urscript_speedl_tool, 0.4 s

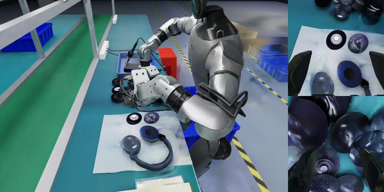R 20 494 788, 9 98 -16, -86 0 -51, 55. L -14 387 509, -16 70 70, 97 -1 23, 80. Camera 555, 1 58 81, 100 -1 0

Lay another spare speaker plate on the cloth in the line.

speedl(in_tool([-0.075, -0.032, -0.009, 0.00, 0.00, 0.00]), a=5) # right
rq_move(81) # right
speedl(in_tool([0.000, 0.000, 0.000, 0.00, 0.00, 0.00]), a=5) # left
rq_move(0) # left
